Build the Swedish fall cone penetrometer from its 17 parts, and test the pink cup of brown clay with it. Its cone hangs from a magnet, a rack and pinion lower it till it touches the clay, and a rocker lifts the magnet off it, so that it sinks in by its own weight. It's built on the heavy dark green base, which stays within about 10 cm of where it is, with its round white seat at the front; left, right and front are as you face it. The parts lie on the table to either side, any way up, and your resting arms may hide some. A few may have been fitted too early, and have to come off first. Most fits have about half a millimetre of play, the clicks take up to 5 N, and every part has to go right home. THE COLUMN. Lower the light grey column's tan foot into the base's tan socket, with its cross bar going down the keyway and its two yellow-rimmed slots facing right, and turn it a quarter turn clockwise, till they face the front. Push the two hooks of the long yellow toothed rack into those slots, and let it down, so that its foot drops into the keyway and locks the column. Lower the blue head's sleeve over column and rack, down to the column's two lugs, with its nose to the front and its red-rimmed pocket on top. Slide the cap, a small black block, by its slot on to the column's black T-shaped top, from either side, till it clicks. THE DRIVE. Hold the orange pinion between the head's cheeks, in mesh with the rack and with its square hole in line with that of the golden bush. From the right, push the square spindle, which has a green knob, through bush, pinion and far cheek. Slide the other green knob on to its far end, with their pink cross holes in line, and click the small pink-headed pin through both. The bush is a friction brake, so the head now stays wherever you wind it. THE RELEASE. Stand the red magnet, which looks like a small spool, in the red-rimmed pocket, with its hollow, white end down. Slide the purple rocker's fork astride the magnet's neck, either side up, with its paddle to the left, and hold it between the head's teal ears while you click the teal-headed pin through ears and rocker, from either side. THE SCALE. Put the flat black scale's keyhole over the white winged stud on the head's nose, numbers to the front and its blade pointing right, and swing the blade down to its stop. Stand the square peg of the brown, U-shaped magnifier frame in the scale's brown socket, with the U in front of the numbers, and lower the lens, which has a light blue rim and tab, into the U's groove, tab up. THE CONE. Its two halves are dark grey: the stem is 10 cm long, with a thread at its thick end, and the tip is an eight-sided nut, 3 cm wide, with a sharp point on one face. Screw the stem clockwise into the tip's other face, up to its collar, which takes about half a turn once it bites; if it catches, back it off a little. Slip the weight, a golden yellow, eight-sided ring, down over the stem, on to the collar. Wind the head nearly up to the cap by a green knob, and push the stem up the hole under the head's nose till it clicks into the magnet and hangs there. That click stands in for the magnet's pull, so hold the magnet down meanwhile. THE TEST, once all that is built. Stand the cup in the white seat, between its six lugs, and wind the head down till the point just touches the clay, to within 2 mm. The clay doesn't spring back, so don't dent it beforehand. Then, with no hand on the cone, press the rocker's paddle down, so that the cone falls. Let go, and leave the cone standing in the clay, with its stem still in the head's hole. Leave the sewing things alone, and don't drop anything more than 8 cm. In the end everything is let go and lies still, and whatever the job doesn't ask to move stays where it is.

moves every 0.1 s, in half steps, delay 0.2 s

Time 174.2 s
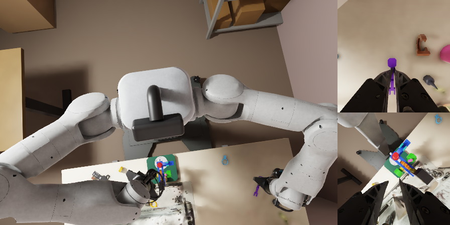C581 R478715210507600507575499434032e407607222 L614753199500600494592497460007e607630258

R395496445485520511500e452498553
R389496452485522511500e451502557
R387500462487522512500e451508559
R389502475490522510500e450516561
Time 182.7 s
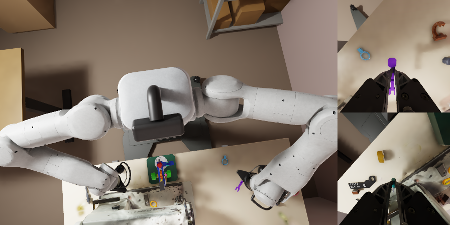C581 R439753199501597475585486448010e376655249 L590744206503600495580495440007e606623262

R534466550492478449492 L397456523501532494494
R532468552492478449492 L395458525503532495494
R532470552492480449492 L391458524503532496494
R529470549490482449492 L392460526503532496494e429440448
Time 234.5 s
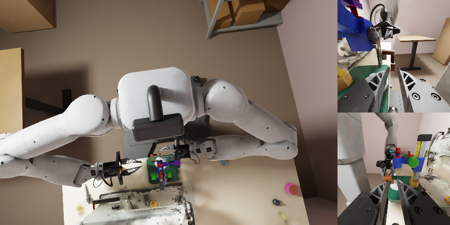C581 R471737223596523515516497401020e379652238 L487752233405528488489504599024e601674250

L532490503
L546484506
L565486501488504489532
L578488500480508479532
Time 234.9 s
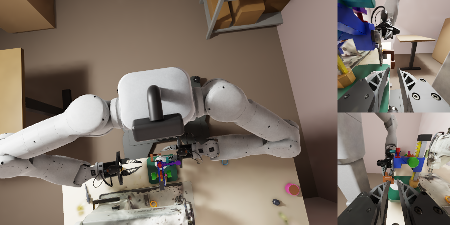C581 R471737223596523515516497401020e379652238 L491751233405528489489504599024e603671253

L590488488469514465519e542438582
L596492481458520456500e538438594
L596488473454524456500
L595490475455530452500
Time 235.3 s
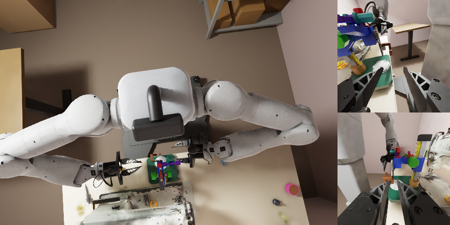C581 R471737223596523515516497401020e379652238 L507750234411544493503522598055e610661264

L594486473457536452500
L594486473460538455500
L594490473464542456500
L593490477469544455500
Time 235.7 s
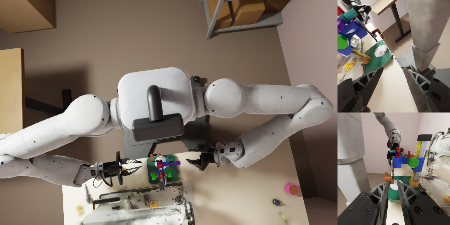C581 R471737223596523515516497401020e379652238 L527750231430571496538542582055e613653279

L593490477471548455500
L591490476475552456500
L591492476481554455500
L590490478485554456500
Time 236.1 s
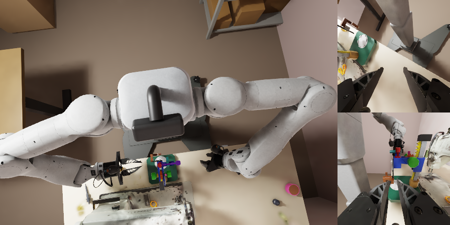C581 R471737223596523515516497401020e379652238 L547750227456590499576538553055e614650285

L588492480490556459500
L586496481496556460500
L569506484499544467500
L550516488499532477500e500512480
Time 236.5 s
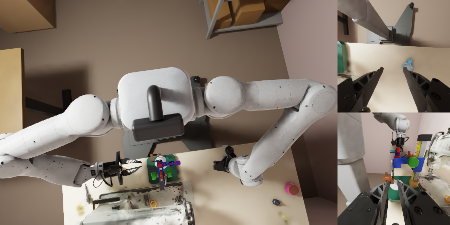C581 R471737223596523515516497401020e379652238 L566749224486599503598513515055e614650283

L525520497501518488500e499514487
L507524508505506497500
L500514508
L500504502
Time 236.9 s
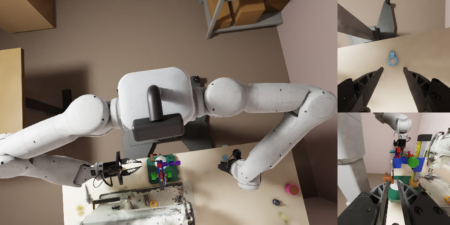C581 R471737223596523515516497401020e379652238 L575751222501600503600499495055e614651279

hold
hold
L500506500
L500512500
L500524502502498500500
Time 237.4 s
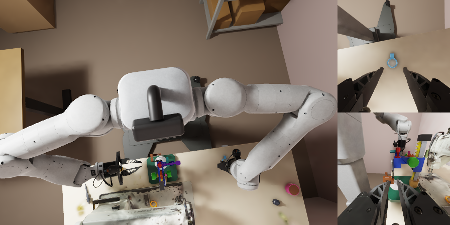C581 R471737223596523515516497401020e379652238 L575753222502600504600499495055e613651278

L499534504
L501538506
L501536506
L499528506
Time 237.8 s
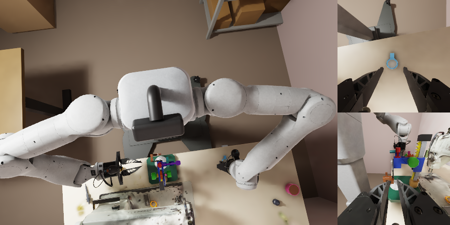C581 R471737223596523515516497401020e379652238 L575757222501600504600499496055e613652275

L499522506
L499514506
L499510504
L500504502
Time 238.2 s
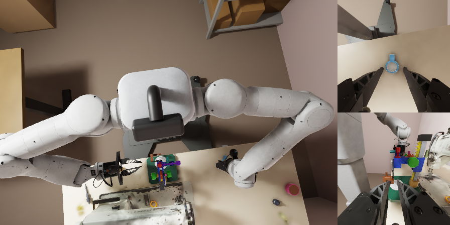C581 R471737223596523515516497401020e379652238 L575762222501600504600499496055e613654273

hold
L499502504502500500460
L499502504502500500460
L499502504502500500460
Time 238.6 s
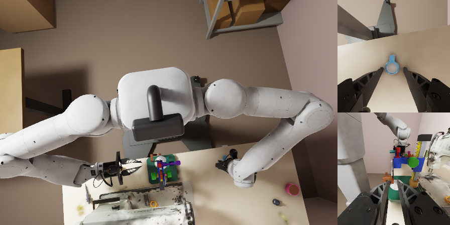C581 R471737223596523515516497401020e379652238 L575763222501600505600499496049e613654273

L499502504502500500468
L499502504502500500468
L499502504500500500468
hold
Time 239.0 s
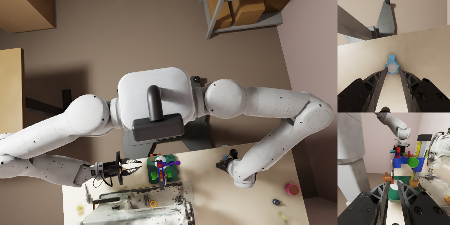C581 R471737223596523515516497401020e379652238 L576763222501600505600499496032e613654273

hold
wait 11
R511486498491496502512 L500496502
R520474494483492503512 L500490500
R544442487467482503506 L498472500
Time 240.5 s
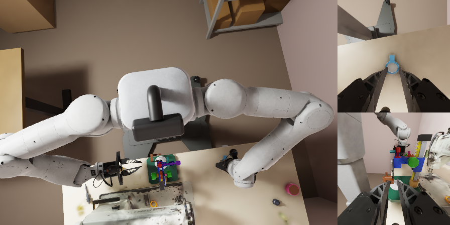C581 R471737223596524515517496401023e379652238 L575763222501600505600499495032e613654273

R558424486456474505500 L496456497
R572402480449470501500 L479440492500494508490
R573400483446466503500e499488504 L466430489503488515490
R575400485447462501500 L448424483504482519490
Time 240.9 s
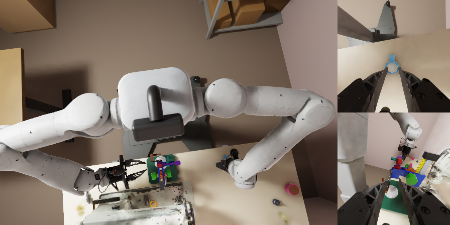C581 R479727221592533522531474408032e377649243 L574757223500600507600500496032e613652275

R574402487447462499500 L435422480507478524490
R572406489449458501500 L426420480509476524490
R572406489449456500500 L425420478509476524490
R570418490455460499500 L424422480511478525490
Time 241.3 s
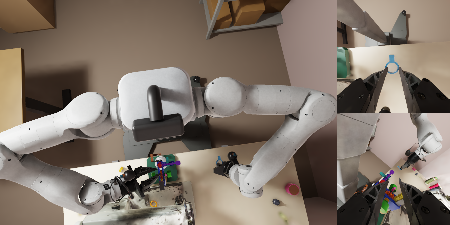C581 R494708218584544531553446435032e379644238 L562743222483598513598516512032e613650275

R567430494462464498500 L424422480513478525490
R559464500474474499500 L426422480515478524490
R553492509484484499500 L426422480517478524490
R534510513494494501500e527502471 L426422482517478524490e496502472
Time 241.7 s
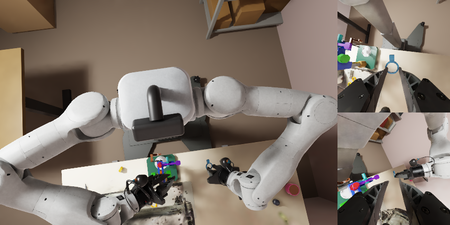C581 R507693217575554538565431469032e389633224 L546727220462591518590531531032e613648271

R522512513e514510482 L426424482519480525490e496506472
R510508510 L429430489520482523490
R505504507 L433436490520484521490
L451452492513490515490
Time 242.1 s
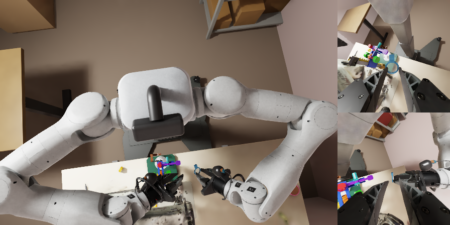C581 R514694218574556538566430475032e394632219 L530712217443579523576540550032e612648266

L469466491508492510490
L487482495503496505490
L497492495
L499498496
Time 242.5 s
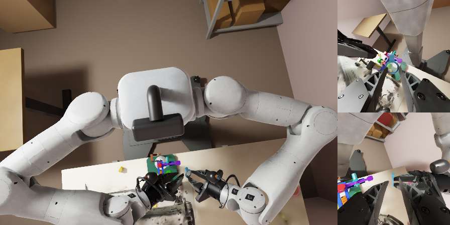C581 R514695219574556539566430475032e395632218 L521703216434570526568542560032e611648262

hold
hold
hold
hold
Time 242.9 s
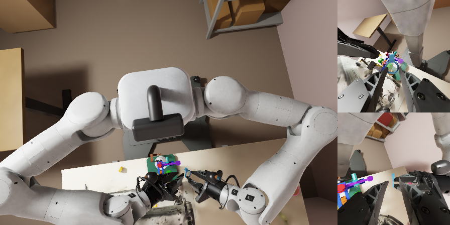C581 R514695219574556539566429475032e395632218 L521703216434570526568542560032e611647262

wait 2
R504502503
R509506504502500502500
R516512510
R522516513501500504500
R521520515
R521518515
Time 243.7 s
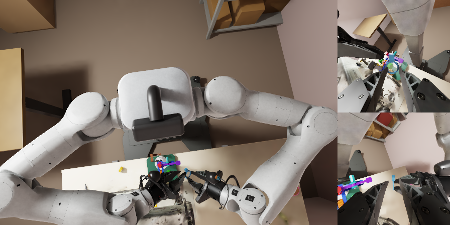C581 R517696220573557539567431475032e397632216 L521703215434570526568543560032e611647262

R516514512
R512510509
R507506506
R504504503
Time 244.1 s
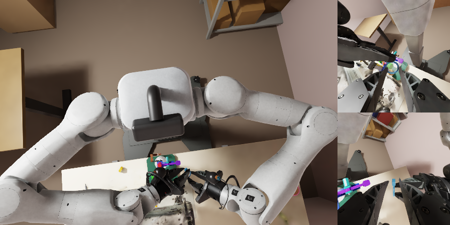C581 R521699223572557539568431475032e401632213 L521703215434570526568543560032e611647262

hold
hold
hold
hold
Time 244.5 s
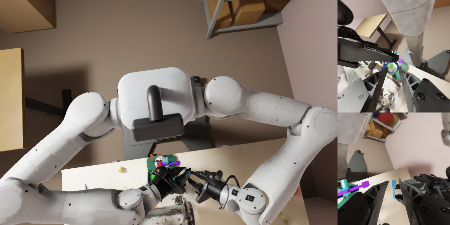C581 R521700223572557539568431475032e402632212 L521703215434570526568543560032e611647262

R500500500500500500469
R500500500500500500469
R500500500500500500483
R500500500502498500494
R500500500502498500494
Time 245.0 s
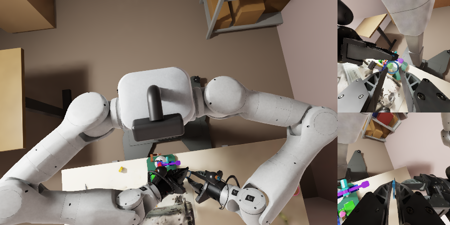C581 R521700223572557539568431475007e402632212 L521703215434570526568543560032e611647262

R500500500500500500494
hold
hold
hold
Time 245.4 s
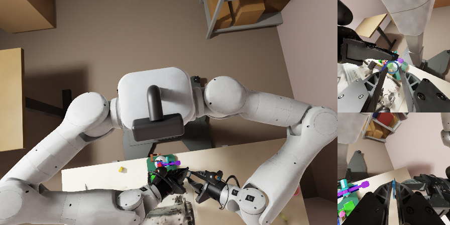C581 R521700223572557540568431475007e402632212 L521703215434570526568543560032e611647262

hold
L500500500500500500520
R500500500 L500500500500500500520
R500500498 L500500500500500500518
R502500498
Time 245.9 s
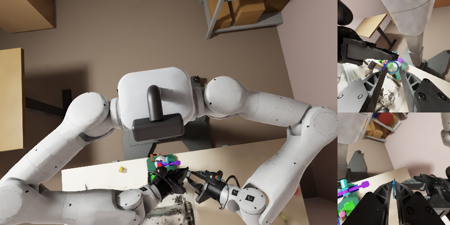C581 R521700223572557540568431475007e402632212 L521703215434570526568543560041e611647262

L504496499
L509492498
L518480492
L525474487
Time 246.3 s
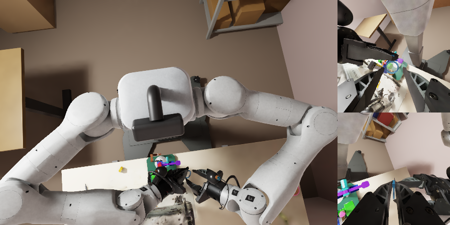C581 R521700223572557540568432475007e402632212 L521702216434570526568542559052e611647262

L530468484
R500498500 L534466485
L527472487
L519480490
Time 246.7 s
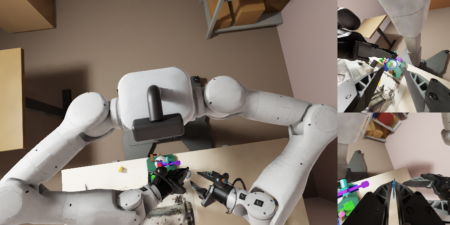C581 R522700223572557540568431475007e402632212 L526697214434570526569542559052e611646263

R491498502504504501494 L525498489498498498500
R482498506508508502494 L534510485499496494500
R453504521518522502494 L558528477499492485500
R426508531528534502494 L580540472500490480500
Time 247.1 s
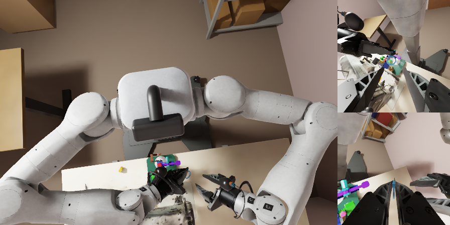C581 R521700223573556539568432472007e399633214 L530694212435571525569542559052e611646264

R407514544541540500494 L593546466501488478500
R400518547546544497494 L597548465499488475500
R409528544548544496494 L599550466499486475500
R420532540548542494494 L599550468499486475500
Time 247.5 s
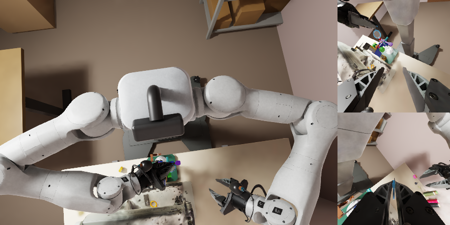C581 R505702229581550532558442443007e383641233 L546702206445581521570532563052e612646265

R447556528550540494494 L601552468499486475500
R472578515549538492494 L599552468499486477500
R486598509546532493494 L597552467499486477500e497494493
R492606509546528493494 L597552467497486477500e498492489
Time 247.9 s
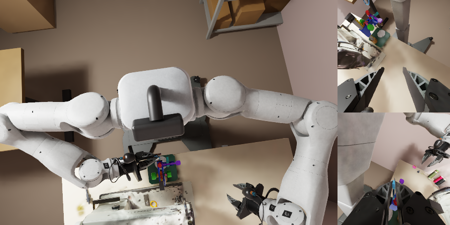C581 R491711234591537521534465413007e373655261 L567712198458590514569521569052e612646265

R494594509536518495494 L599548466495486476500
R493584513525510499494 L599546468495486476500
R496552509512504501494e521518447 L596550469497486477500
R496530507e508516483 L596552469496486479500
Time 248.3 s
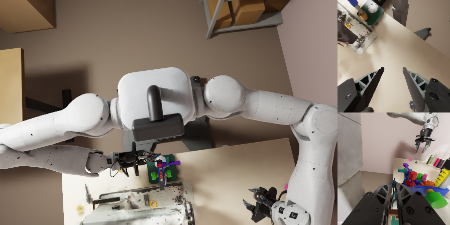C581 R490727234595527512516487402007e376651245 L584721192471595508565513575052e611645263

R500510502 L596552469496486479500
L598552472494486478500
L596554471494486478500
L598554472494486478500
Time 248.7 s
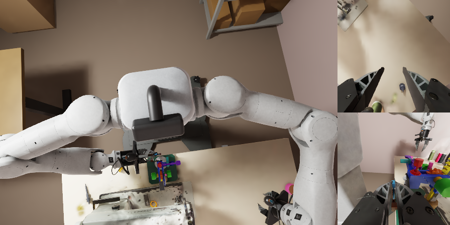C581 R490734235596527512514492401007e379654237 L606731183488599501558506581052e610647259

L594554471494486478500
L594554473494486478500
L575554481495488483500
L558552488497492487500e483536472
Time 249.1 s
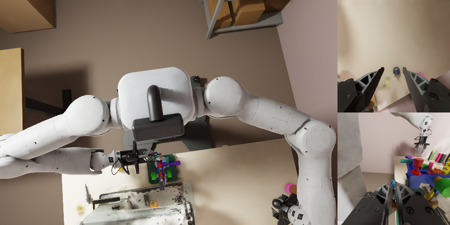C581 R490734235596527512514492401007e379654237 L626741176504600494550503586052e608651253

L532542494499496494500e488532481
L510532500
L502518502
L502506502
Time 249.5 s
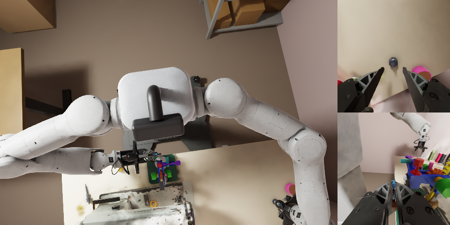C581 R490734235596527512514492401007e379654237 L636749173511599492546502589052e605655248

hold
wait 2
R500502498
R500502498500502500494
R499508496
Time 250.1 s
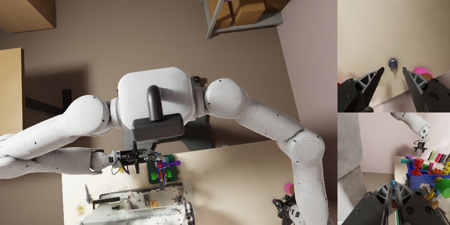C581 R490734235596527512515492401007e379654237 L636751173511599492546502589052e605656248

R498512498
R500514498
R500512498
R498512500
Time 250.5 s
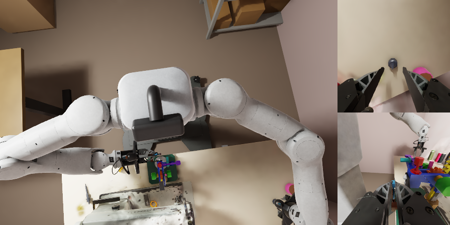C581 R490735235596527511514492401007e380654236 L636751173511599492546502589052e605656248

R498510500
R498510498
R498510498
R498510498
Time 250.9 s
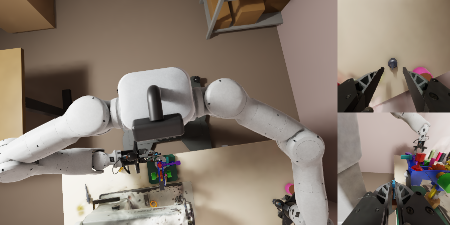C581 R490737235596527511514492401007e381655234 L636751173511599492546502589052e605656248

R498510498
R498510498
R500512498
R500508498
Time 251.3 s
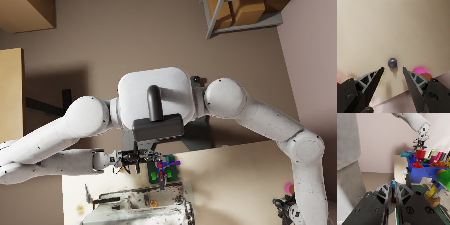C581 R490739235596527511514492401007e382656232 L636751173511599492546502589052e605656248

R498508500
R498510498
R500508498
R500506498
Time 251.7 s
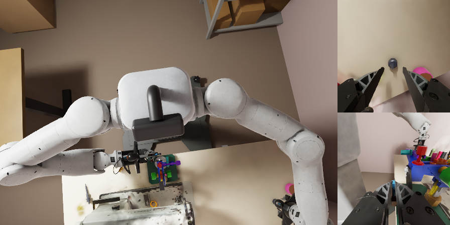C581 R490740234596527511514492401007e383657231 L636751173511599492546502589052e605656248

R498508498
R498506498e497506505
Re496504507
hold
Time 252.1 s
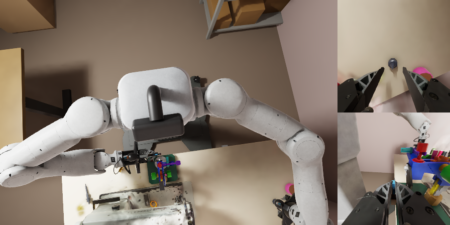C581 R490741234596527511514492401007e383658230 L636751173511599492546502589052e605656248

hold
hold
R500500498500500500514
R500500498500500500513
R500500498500500500510
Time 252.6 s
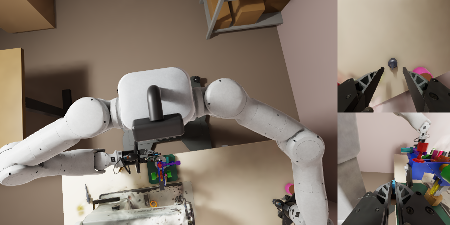C581 R490741234596527511514492401007e383658231 L636751173511599492546502589052e605656248

hold
R494496499
R488496499
R472492496
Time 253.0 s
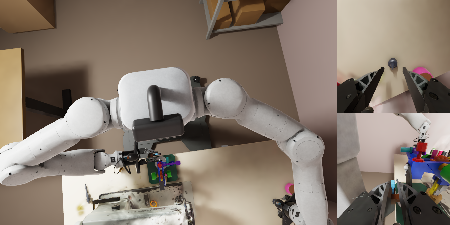C581 R490741234596527511514492401019e383658232 L636751173511599492546502589052e605656248

R458488495
R450486487492500498500
R448484483483498494500
R459484473463494490533
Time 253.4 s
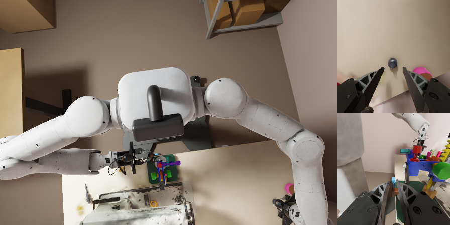C581 R484739234596526512515491401019e380656237 L636751173511599492546502589052e605656248

R471484465446492487533e490506529
R482482457432492482521
R487486456426494480500
R491486457424494480500
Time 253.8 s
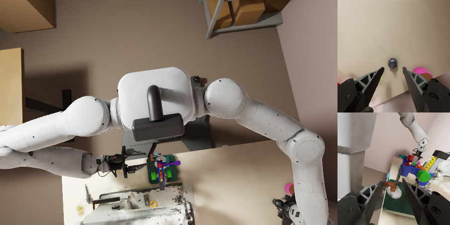C581 R476736228597521509518459410050e377655244 L636751173511599492546502589052e605656248

R492486460424494482500
R492486460424496482500
R492486460422498484500
R496488462430500485500
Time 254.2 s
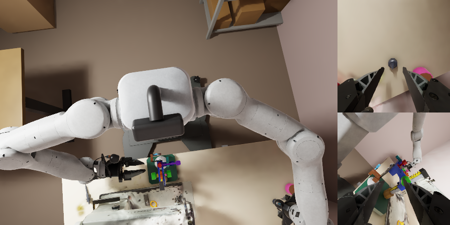C581 R474732219599511504512416448052e377658242 L636751173511599492546502589052e605656248

R501488465435502486500
R515494477455502493500
R525496487472502496500
R525498497486500497500
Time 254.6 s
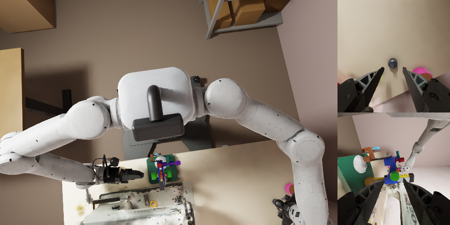C581 R474730211600502500502400495052e379660239 L636751173511599492546502589052e605656248

R522498503
R514500503
R506498501
hold
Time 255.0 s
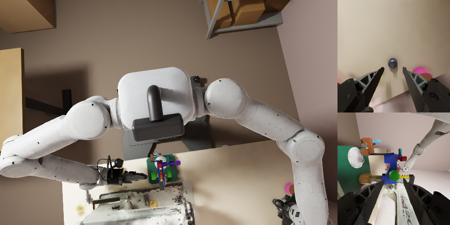C581 R478730210600501500501400504052e381662236 L636751173511599492546502589052e605656248

hold
R506498501
R512498501
R522498503
R530496504502500500500
